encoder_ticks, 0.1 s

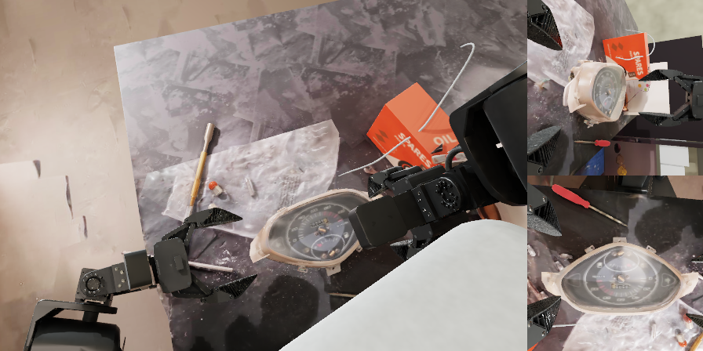R joints -89 -58 83 -153 -85 84 1, 232 -155 126, 6 15 -99, 99 8 7, 77. L joints 17 35 -11 -109 13 -9 -68, 260 51 67, -1 -97 -24, -100 3 -6, 92. Camera 170 60 783, 27 -8 -96, -28 -96 0
1041,1389,2998,308,1082,3008,2060,77,2240,2451,1925,809,2194,1950,1274,92

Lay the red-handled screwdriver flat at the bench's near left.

1027,1378,3029,335,842,2979,1831,62,2259,2483,1977,811,2237,1941,1255,92
